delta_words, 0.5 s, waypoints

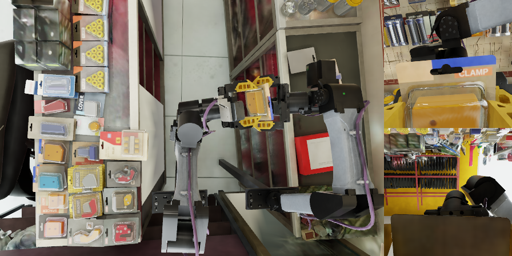R 209 638 68, -97 26 -2, 3 1 -100, 92. L 196 589 67, 98 -13 13, 14 10 -98, 64. Camera 974, 6 100 1, 100 -6 0

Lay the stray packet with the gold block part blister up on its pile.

R right 4 down 1 tipnear 1 open 1 L left 3 up 2 ccw 1 close 22
